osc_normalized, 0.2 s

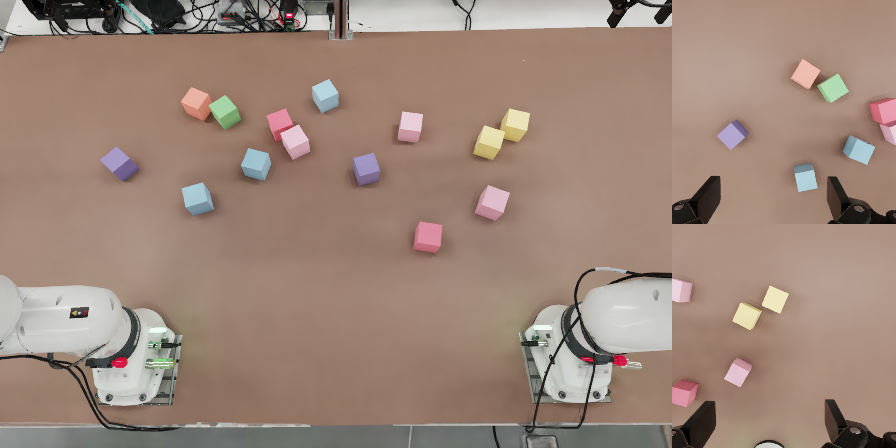R 513 -534 474, -8 0 -100, 11 -99 -1, 86. L 549 502 449, 1 0 -100, 10 -100 0, 86. Camera -93 18 1039, 35 1 -94, -1 -100 -1

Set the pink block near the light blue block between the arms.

[0.057, 0.225, -0.256, 0.003, -0.013, 0.213, -1.00, -0.005, -0.241, -0.237, -0.001, -0.003, 0.064, -1.00]
